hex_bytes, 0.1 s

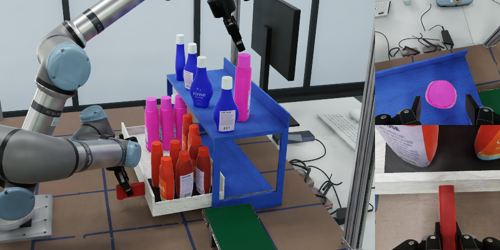R -196 939 1451, 30 95 8, 27 0 -96, 18. L 164 468 1550, 42 91 1, 4 0 -100, 60. Camera 1005, 0 43 90, 100 0 0

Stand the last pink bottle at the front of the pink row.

800800800800800800FFB7FD7FD81D800800800506
